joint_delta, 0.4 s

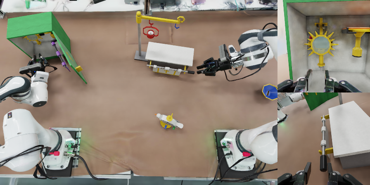R joints 32 8 -30 -145 77 117 -128, 415 -320 127, -1 84 -54, 94 -18 -30, 35. L joints 113 77 -59 -148 -148 125 -119, 536 712 110, 96 28 -8, 28 -96 0, 27. Camera -38 26 1051, 32 2 -95, 0 -100 -2

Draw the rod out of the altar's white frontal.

R505533512514524511487499 L500500500500500500500499
